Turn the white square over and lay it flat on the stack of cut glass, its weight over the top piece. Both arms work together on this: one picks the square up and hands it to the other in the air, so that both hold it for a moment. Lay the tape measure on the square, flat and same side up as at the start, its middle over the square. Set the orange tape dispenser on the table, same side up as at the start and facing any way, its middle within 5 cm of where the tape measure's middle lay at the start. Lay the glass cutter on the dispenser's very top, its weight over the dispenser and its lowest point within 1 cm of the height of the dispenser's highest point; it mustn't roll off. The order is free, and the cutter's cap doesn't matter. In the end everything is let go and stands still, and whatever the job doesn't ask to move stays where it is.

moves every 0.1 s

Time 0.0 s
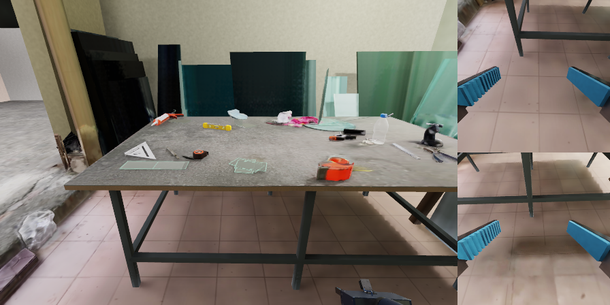C522 R606684381499566575600503498092e612644254 L394695364498565576600500503092e392647235 E500523

R500493500e500493500 L500493500e500493500
R500486501e500486500 L500488499e499486500
R500483501e500483500 L499484499e499483500
R500483500e500483500 L499484499e500483500
R500483500e500482500 L500484499e500482500
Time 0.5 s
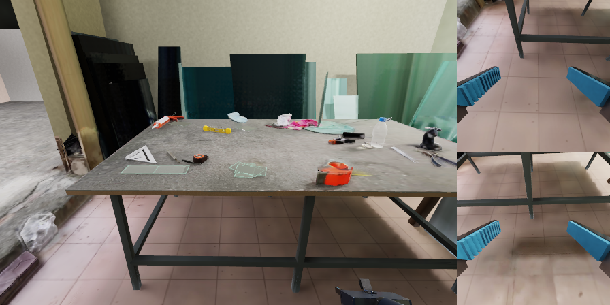C522 R606684381499566575600503498092e612644254 L394695364498565576600500503092e392648235 E500523

R500482500e500482500 L500483499e500482500
R500482500e500482500 L500484499e500482500
R500483500e500483500 L500484499e499482500
R499483500e499483500 L500484499e499483500
R500482500e500483500 L500484499e500483500
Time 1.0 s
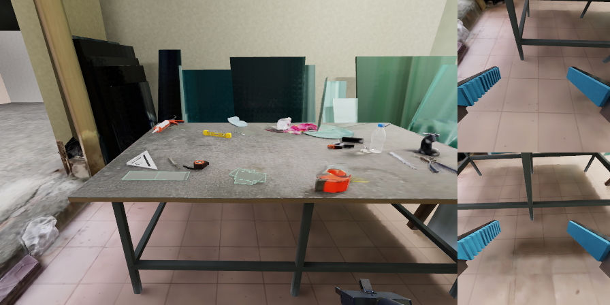C522 R606684381499566575600503498092e612644254 L394695364498565576600500503092e392648235 E500523

R500482500e500482500 L500483499e500482500
R500483500e500482500 L500483499e500482500
R500483500e500482500 L499484499e500482500
R500482500e500483500 L499484499e500482500
R500482500e500483500 L500483499e500483500
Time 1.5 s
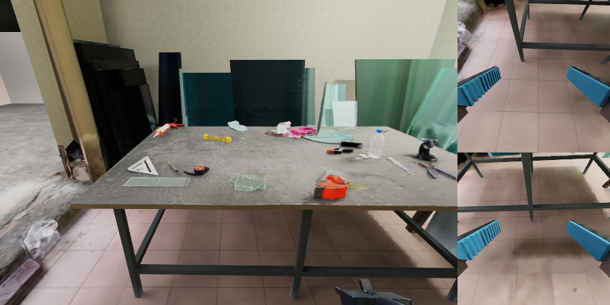C522 R606684381499566575600503498092e612644254 L394695364498565576600500503092e392648235 E500523

R500483500e500483500 L500484499e499483500
R500483500e500482500 L500484500e499482500
R500482500e500482500 L500483500e500482500
R500482500e500482500 L500483499e500482500
R500483500e500483500 L500484499e500482500
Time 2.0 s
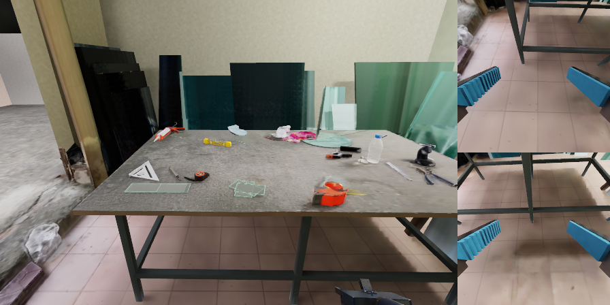C522 R606684381499566575600503498092e612644254 L394695364498565576600500503092e392648235 E500523

R500483500e500483500 L500484499e500483500
R500482500e500483500 L500484499e499483500
R500482500e500482500 L499483499e499482500
R500482500e500482500 L499483499e500482500
R500483500e500482500 L500484499e500482500
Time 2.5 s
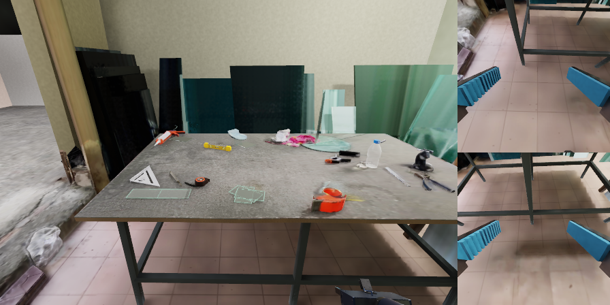C522 R606684381499566575600503498092e612644254 L394695364498565576600500503092e392648235 E500523

R500483500e500482500 L500484499e500482500
R500482500e500483500 L500483500e500482500
R500482500e500483500 L500483499e499483500
R500483500e500483500 L499484499e499483500
R500483500e500482500 L500484499e500482500
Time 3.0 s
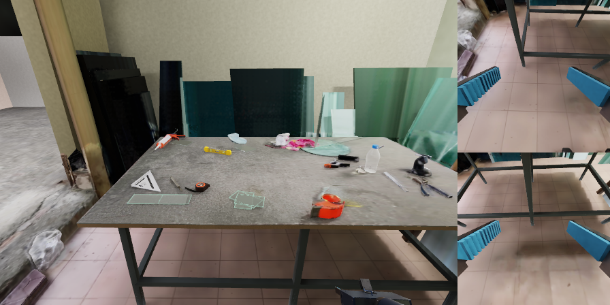C522 R606684381499566575600503498092e612644254 L394695364498565576600500503092e392648235 E500523

R500483500e500482500 L500484499e500482500
R500482500e500482500 L499483499e500482500
R500482500e500483500 L499483499e500483500
R500482500e500483500 L500484499e499483500
R500483500e500482500 L500484500e499482500
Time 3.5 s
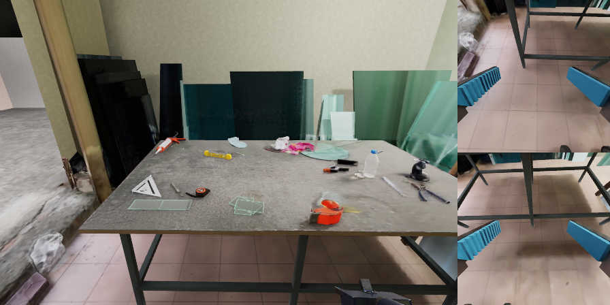C522 R606684381499566575600503498092e612645254 L394695364498565576600500503092e392648235 E500523

R500483500e500482500 L500484500e500482500
R500489500e500490500 L500490499e500490500
R500497500e500497500 L500498499e500497500
Re500500500 Le500500500
Re500500500 Le499500500
Re500500500 Le499500500
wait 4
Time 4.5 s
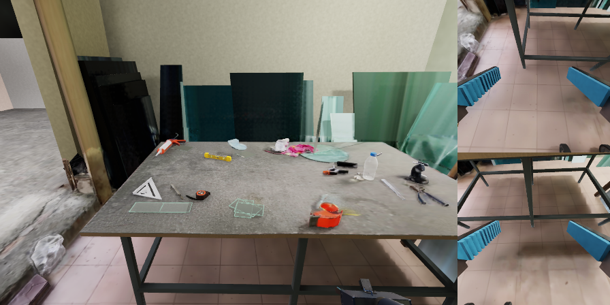C522 R606684381499566575600503498092e612644254 L394695364498565576600500503092e392648235 E499526

E442645
E442645
E480599
E499529
hold
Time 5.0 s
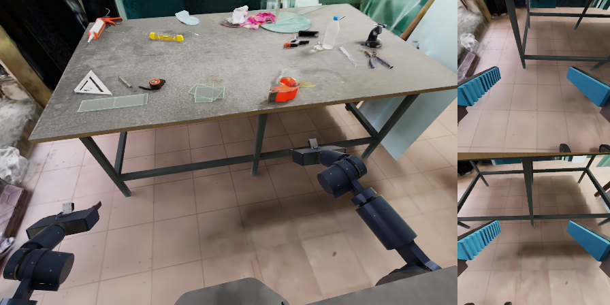C551 R575675394484566574598503518092e606635271 L370686335483565574597500523092e394638209 E489552

hold
hold
R501490493498500499460 L500488499494502500460
R503481486496500499460 L499476499488503500460
R505471476494499498460e524494507 L498460499481505499460
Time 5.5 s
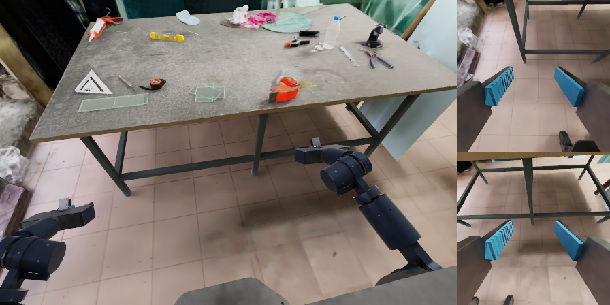C551 R575669389485569571598503518049e608634272 L370680334485575564598502519049e387635217 E489552

R506462470492498497476e530491513 L498449497474507499476
R508460467491498497491 L498439499472508499491
R507456467491499497500 L498436500472509499500
R506456467491499497500e516484529 L498437501473509499500
R507455467492499497500e517480534 L498438501474508499500
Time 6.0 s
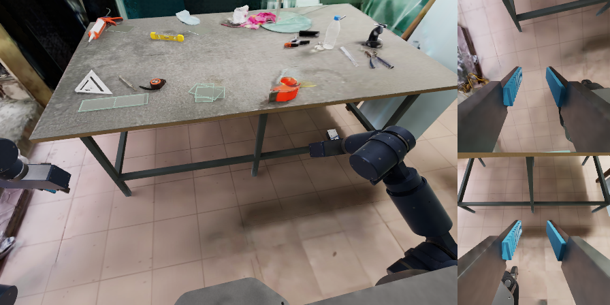C551 R579646371488581558598501519034e617628283 L370650332495598518600505501033e372613258 E489552

R509457467492498496500 L498450501480506500500
R507459468491499497500 L499466500486504500500
R505466476494499498500 L499482500493502500500
R503474483496499499500e503481524 L500493501
R501487492e507487514
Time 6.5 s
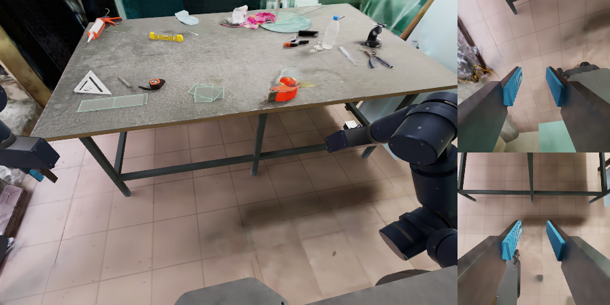C551 R582629358490587547598500521034e617620297 L369637333496600502600504495033e372595273 E489552

R500496499 Le494497499
Le494497499
hold
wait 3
B505501500
B510502500
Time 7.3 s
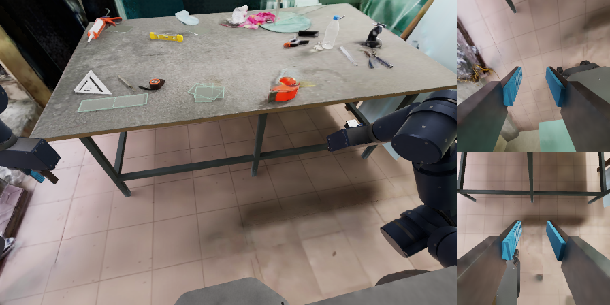C551 R582629358490588547598500521034e617619298 L370638332496600500600504494033e371594273 E489552

B515502500
B518503500
B520504500
B520504500
B520505500
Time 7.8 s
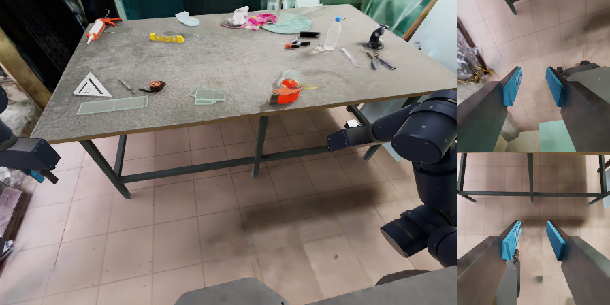C551 R582629358490588547598500521034e617619298 L370638332496600500600504494033e371594273 E489552

B520505501
B520505500
B520505500
B520504500
B520504500
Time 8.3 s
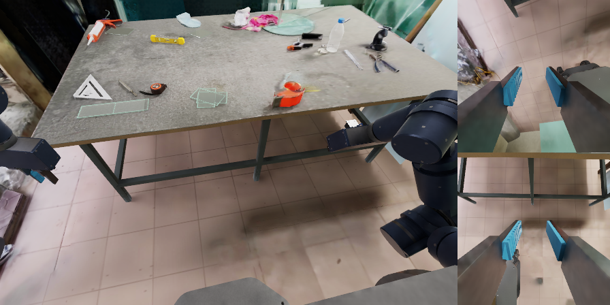C551 R582629358490588547598500521034e617619298 L370638332496600500600504494033e371594273 E489552

B520504500
B520504500
B520505500
B520505500
B520505500
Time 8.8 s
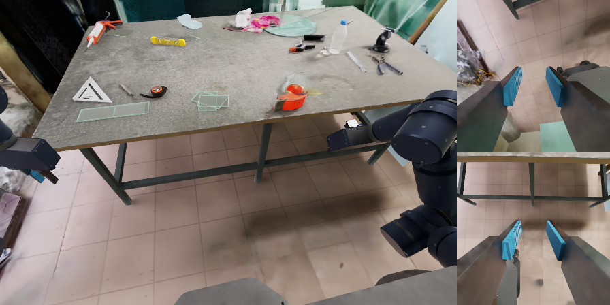C551 R582629358490588547598500521034e617619298 L370638332496600500600504494033e371594273 E489552

B520505500
B520505500
B520504500
B520504500
B520504500
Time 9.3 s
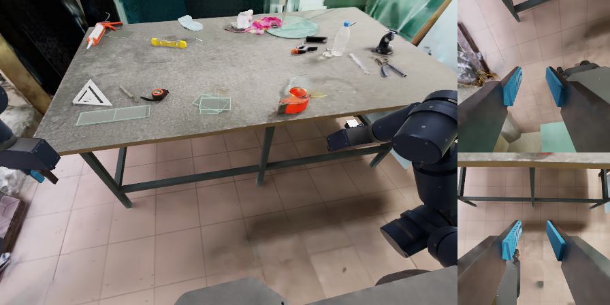C551 R582629358490588547598500521034e617619298 L370638332496600500600504494033e371594273 E489552

B520505500
B520505500
B520505501
B520505500
B520504500
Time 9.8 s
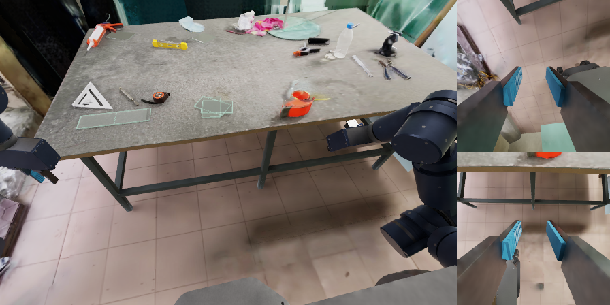C551 R582629358490588547598500521034e617619298 L370638332496600500600504494033e371594273 E489552

B520504500
B520504500
B520505500
B520505500
B520505500
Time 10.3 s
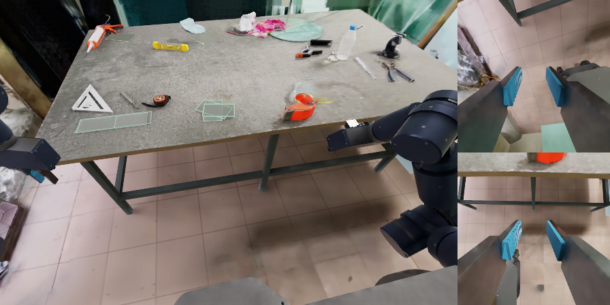C551 R582629358490588547598500521034e617619298 L370638332496600500600504494033e371594273 E489552

B520505500
B520504500
B520504500
B520504500
B520505500
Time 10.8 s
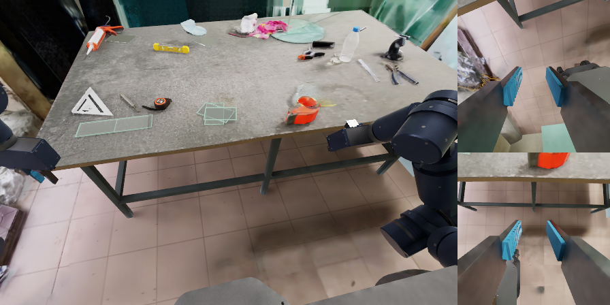C551 R582629358490588547598500521034e617619298 L370638332496600500600504494033e371594273 E489552

B520505500
B520505500
B520505500
B520504500
B520504500
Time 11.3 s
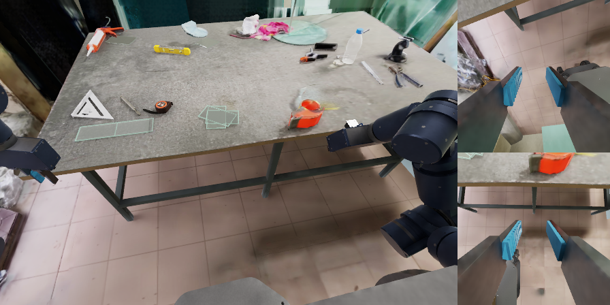C551 R582629358490588547598500521034e617619298 L370638332496600500600504494033e371594273 E489552

B520504500
B520505500
B520505500
B520505500
B520505500
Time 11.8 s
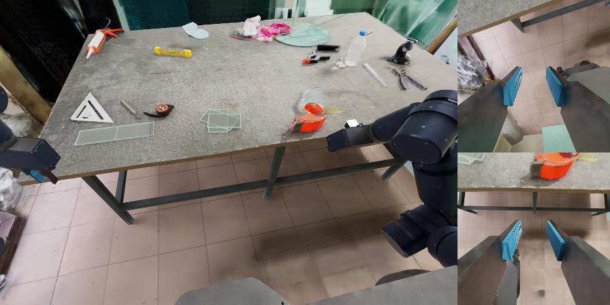C551 R582629358490588547598500521034e617619298 L370638332496600500600504494033e371594273 E489552

B520504500
B520504500
B520504500
B520505500
B520505500
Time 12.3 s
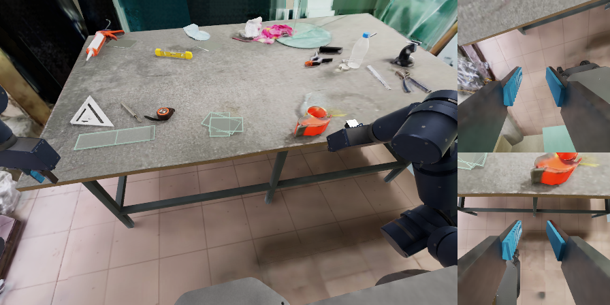C551 R582629358490588547598500521034e617619298 L370638332496600500600504494033e371594273 E489552

B521505501
B521505500
B520504500
B520504500
B520504500
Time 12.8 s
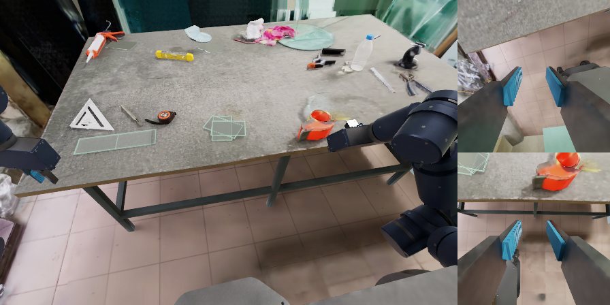C551 R582629358490588547598500521034e617619298 L370638332496600500600504494033e371594273 E489552

B520505500
B520505500
B520505500
B520505500
B520504500
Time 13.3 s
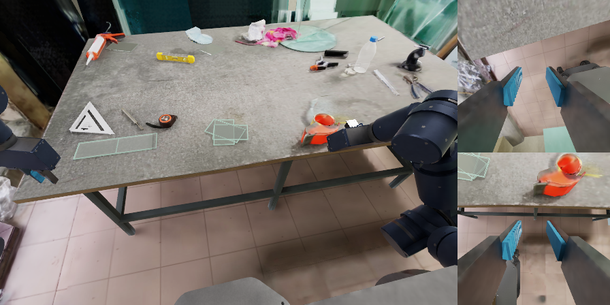C551 R582629358490588547598500521034e617619298 L370638332496600500600504494033e371594273 E489552

B520504500
B520504500
B520505500
B520505500
B520505500
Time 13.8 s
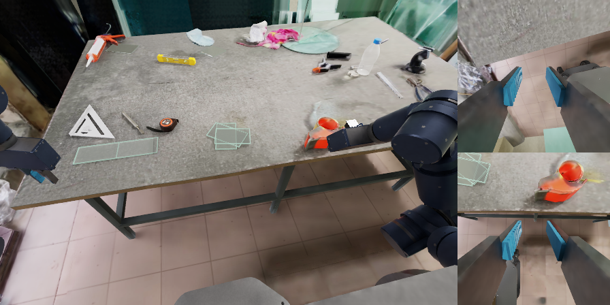C551 R582629358490588547598500521034e617619298 L370638332496600500600504494033e371594273 E489552

B520505501
B520505501
B520504500
B520504500
B520504500
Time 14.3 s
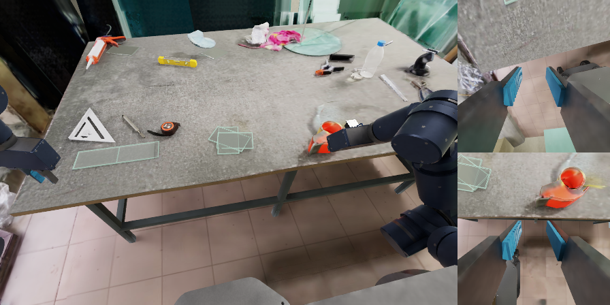C551 R582629358490588547598500521034e617619298 L370638332496600500600504494033e371594273 E489552

B520505500
B520505500
B520505500
B520505500
B520504500
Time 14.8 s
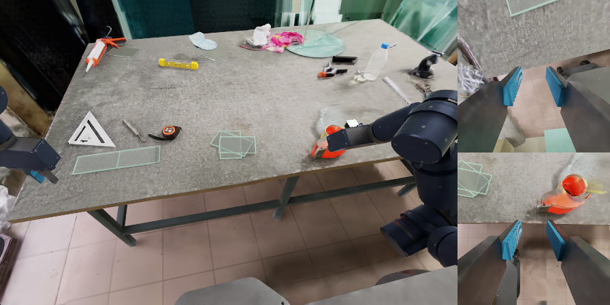C551 R582629358490588547598500521034e617619298 L370638332496600500600504494033e371594273 E489552

B520504500
B520504500
B520505500
B520505500
B520505500
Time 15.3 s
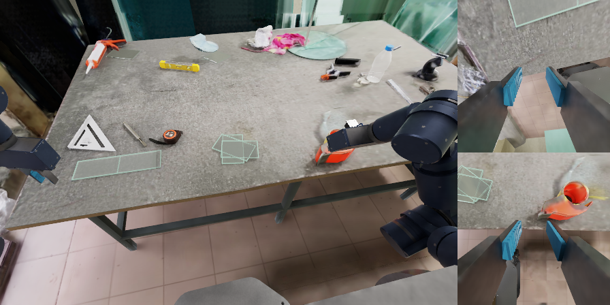C551 R582629358490588547598500521034e617619298 L370638332496600500600504494033e371594273 E489552

B520505500
B520504500
B520504500
B520504500
B520505500
